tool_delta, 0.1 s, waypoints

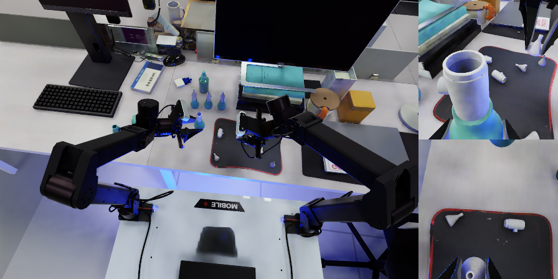R 117 676 395, -69 70 19, 10 -17 98, 19. L -29 670 438, 93 27 24, 25 0 -97, 38. Camera 819, 1 87 49, 100 -1 0

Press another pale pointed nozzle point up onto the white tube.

R529506498505500492481 L500500500501499499462
